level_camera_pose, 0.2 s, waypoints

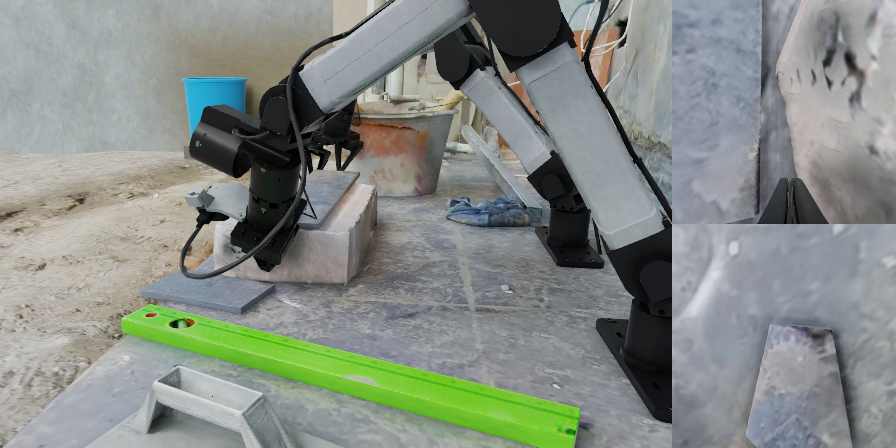R -18 234 1284, -21 97 15, 57 0 82, 97. L -94 266 767, -15 85 51, 31 -45 84, 2. Camera 305, 0 27 96, 100 0 0
R496558571479597515557500582097 L476566442485585551531455584002

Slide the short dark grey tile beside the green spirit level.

R496558571479597515557500582098 L478573442489587548530457585002
